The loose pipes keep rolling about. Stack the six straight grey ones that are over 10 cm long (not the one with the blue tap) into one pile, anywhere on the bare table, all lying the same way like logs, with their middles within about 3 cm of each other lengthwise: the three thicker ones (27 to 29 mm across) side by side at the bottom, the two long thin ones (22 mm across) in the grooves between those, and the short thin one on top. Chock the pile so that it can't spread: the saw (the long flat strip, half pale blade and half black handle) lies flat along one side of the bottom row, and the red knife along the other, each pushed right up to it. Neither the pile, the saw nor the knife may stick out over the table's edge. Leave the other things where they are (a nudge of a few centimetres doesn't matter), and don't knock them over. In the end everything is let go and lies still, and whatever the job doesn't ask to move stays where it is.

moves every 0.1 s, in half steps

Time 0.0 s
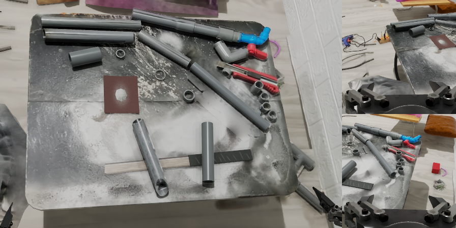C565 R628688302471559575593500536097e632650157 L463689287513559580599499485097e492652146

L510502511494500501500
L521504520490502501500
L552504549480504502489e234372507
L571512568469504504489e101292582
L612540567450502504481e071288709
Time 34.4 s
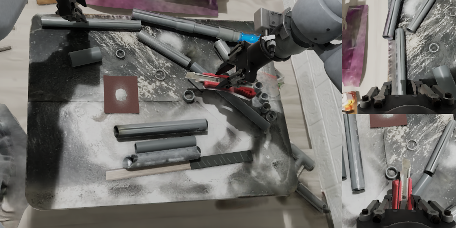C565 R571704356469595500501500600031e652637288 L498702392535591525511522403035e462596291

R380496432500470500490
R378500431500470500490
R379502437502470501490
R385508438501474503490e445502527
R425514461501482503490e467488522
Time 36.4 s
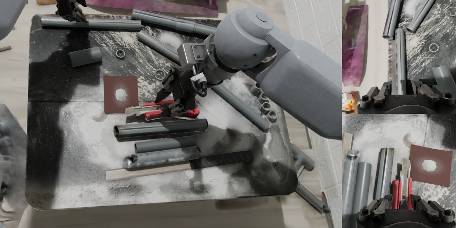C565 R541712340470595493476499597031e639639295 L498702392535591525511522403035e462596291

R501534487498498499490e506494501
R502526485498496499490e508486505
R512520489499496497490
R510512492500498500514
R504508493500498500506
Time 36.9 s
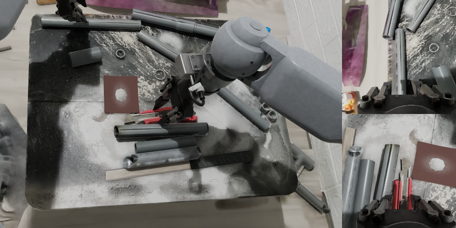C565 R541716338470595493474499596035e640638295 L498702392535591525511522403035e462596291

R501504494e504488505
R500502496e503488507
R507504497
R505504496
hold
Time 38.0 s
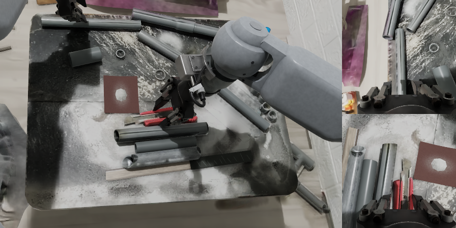C565 R542715337470595492473500596037e640636296 L498702392535591525511522403035e462596291

R502470515500502500494
R503478530500504500494
R506492539500504500488e493474515
R504500540500504500488e492474516
R506528528501504498488
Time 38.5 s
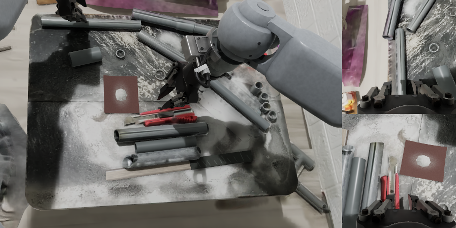C565 R543711344470595493476499597022e640632298 L498702392535591525511522403035e462596291

R504548509500502500488
R503536488498500499489
R503514480498500499491
R501500479500500500493
R504502479500500500495e517490496
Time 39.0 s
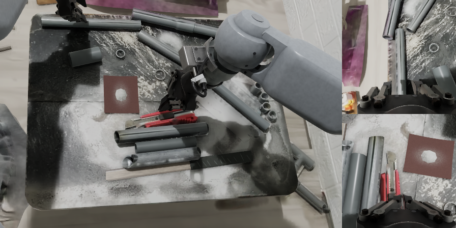C565 R543717342470595493477500597002e640634297 L498702392535591525511522403035e462597291

R502502485e512490500
R504502493
hold
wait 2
R500486504 L503510502
R499472509 L504518505
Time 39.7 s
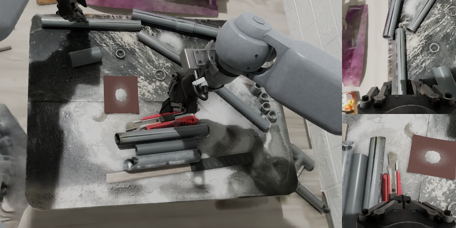C565 R544716341470595493476500597000e641629298 L498703393535591524511522403035e463598292

R508436514504506490510 L511538509503502499500
R517408515505512480510 L514550516503504499500
R557432526507530481514e472204546 L515554514
R614478528503552480508e485240509 L510544514
R658500537500570481510e508296479 L503526514500498500494
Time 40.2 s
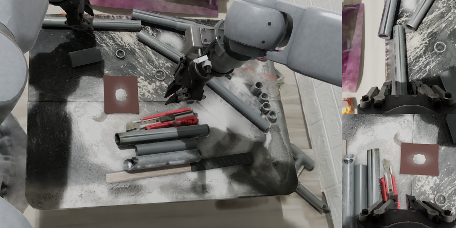C565 R547701343474596498494501600015e640593305 L503715395535590524509523403034e471607294

R672502545502578485506e524346465 L502516508500500500494
R667504542502576489509e536394461 L499506506502500501488
R646508530500566493506 L498504503500498500488
R615506520498554496509 L497502501500498500488
R594500519498550499506e527470475 L497500501500500500488
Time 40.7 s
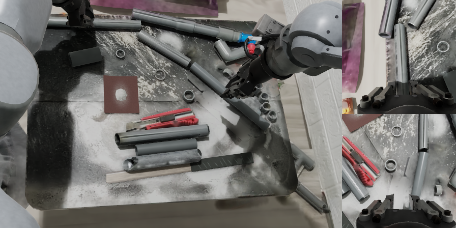C565 R580701352482598510551500586028e647573297 L503716396535590524509523403021e473610295

R568496519501536498505e512470481 L498500499500500500489
R548500511501522498500 L498500499500500500494
R520502503500510500500 L500500500500500500494
R506500501e496492500 L500500500500500500494
Re490490501 L499500502500500500504
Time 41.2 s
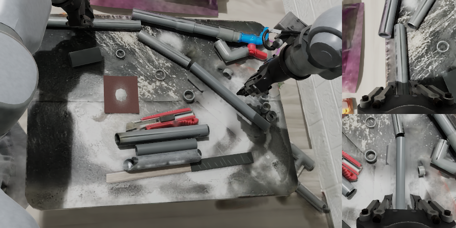C565 R588701354484598513563500578031e649569295 L503716396535590524509523403020e473610295

L500500500
hold
R496498502
R496498502
hold
hold
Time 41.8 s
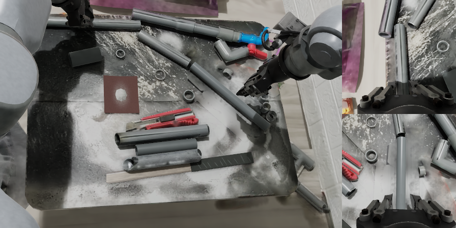C565 R588701354484598513563500578031e649568295 L503716396535590524509523403020e472609295

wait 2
L500486500
L500470500
L506436487
L515416472497498501500
L544442429493498500500
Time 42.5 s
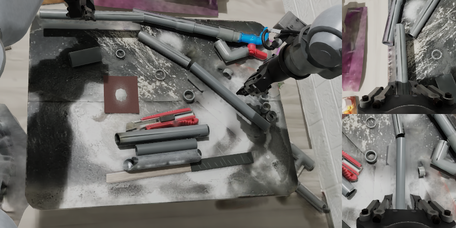C565 R588701354484598513563500578031e649568295 L504703393534591525511522403020e464598292

L570482391491500499500e425452461
L583508363488502497500e428478457
L588500369489500495500
L585494374489500495500
L581496374489498495500
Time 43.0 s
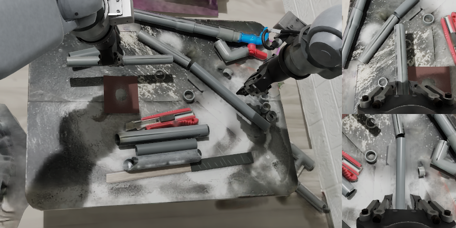C565 R588701354484598513563500578031e649568295 L521703363535592517515513402020e450590284

L575500375489498498500e466506474
L578498374489500498500e472510480
L578498374490498496500
L574500374490498496500
L569500381490500496500
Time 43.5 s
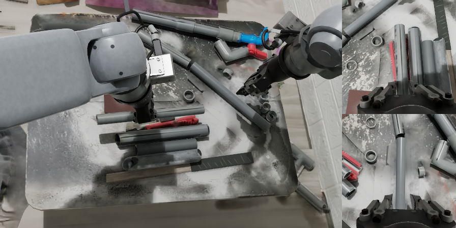C565 R588701354484598513563500578031e649568295 L539703333536593511519505402020e445592279

L566500390490500496500e505502503
L546500422492500497500e509488508
L524502449
L507500481
L503500492
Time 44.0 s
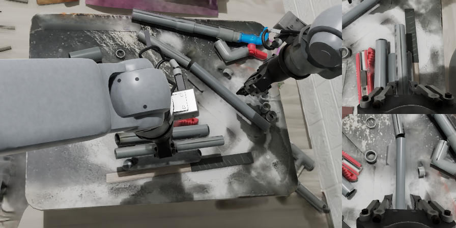C565 R588701354484598513563500578031e649568295 L548703318537593507518500402020e446592280

hold
hold
L499508502
L499516502
L499528502e519486514
L497536501e526482519
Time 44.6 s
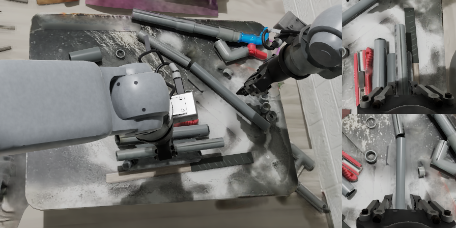C565 R588701354484598513563500578031e649568295 L548706318538592507518500402020e447591281

L493530503
L495520504
L498510503500498500514e520474513
L497506501499498502508e525462513
L492502505501500503505
